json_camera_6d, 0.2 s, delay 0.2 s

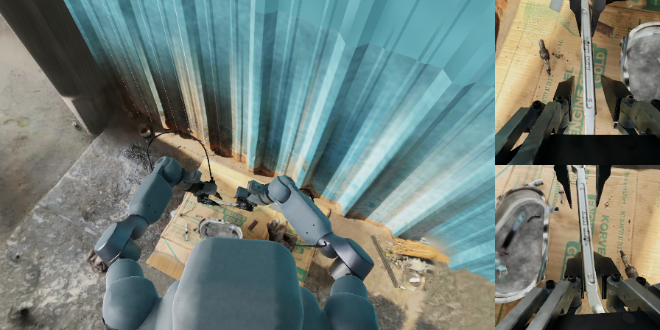R -48 171 1437, -58 28 77, 18 -87 46, 14. L -118 156 1437, 59 46 66, -17 87 -46, 31. Camera 1479, 1 -46 -89
{"right": {"position": [-0.048, 0.171, 1.437], "rotation": [-0.797, -0.400, -0.452, 0.178, -0.871, 0.458], "gripper": 0.014}, "left": {"position": [-0.118, 0.156, 1.437], "rotation": [0.787, -0.154, -0.597, -0.174, 0.873, -0.455], "gripper": 0.031}}

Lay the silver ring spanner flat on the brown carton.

{"right": {"position": [-0.035, 0.165, 1.444], "rotation": [-0.797, -0.411, -0.444, 0.200, -0.871, 0.448], "gripper": 0.000}, "left": {"position": [-0.143, 0.152, 1.419], "rotation": [0.778, 0.060, -0.625, -0.404, 0.810, -0.425], "gripper": 0.032}}
